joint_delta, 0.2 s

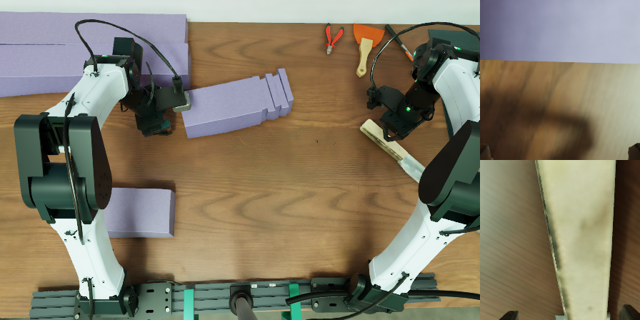R joints -16 123 99 -71 5 -53, 368 -381 76, -16 -7 -98, 58 -81 -3, 41. L joints -4 125 92 -52 19 74, 424 186 38, 6 -29 -95, -97 -24 1, 61. Camera 64 30 785, 32 -4 -95, -3 -100 4

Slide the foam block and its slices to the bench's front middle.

R517509521524412566490 L500500500500500500501
